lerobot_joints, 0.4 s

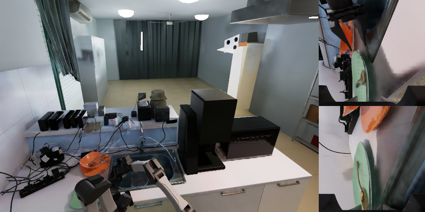R joints 36 156 122 -5 -56 47, 385 222 31, -13 93 -35, 20 -32 -93, 39. L joints -48 91 8 33 -63 39, 237 232 34, 86 38 -34, -28 -22 -94, 40. Camera -540 9 992, 91 -15 -38, -16 -99 0
{"right_j1.pos": 35.7, "right_j2.pos": 155.8, "right_j3.pos": 121.9, "right_j4.pos": -5.2, "right_j5.pos": -56.3, "right_j6.pos": 47.4, "right_grip.pos": 52, "left_j1.pos": -47.7, "left_j2.pos": 90.7, "left_j3.pos": 8.4, "left_j4.pos": 33.3, "left_j5.pos": -63.0, "left_j6.pos": 39.1, "left_grip.pos": 55}

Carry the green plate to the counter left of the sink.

{"right_j1.pos": 33.0, "right_j2.pos": 149.5, "right_j3.pos": 124.3, "right_j4.pos": -20.8, "right_j5.pos": -57.6, "right_j6.pos": 41.6, "right_grip.pos": 59, "left_j1.pos": -53.1, "left_j2.pos": 75.0, "left_j3.pos": 17.7, "left_j4.pos": -8.6, "left_j5.pos": -67.9, "left_j6.pos": 24.7, "left_grip.pos": 60}
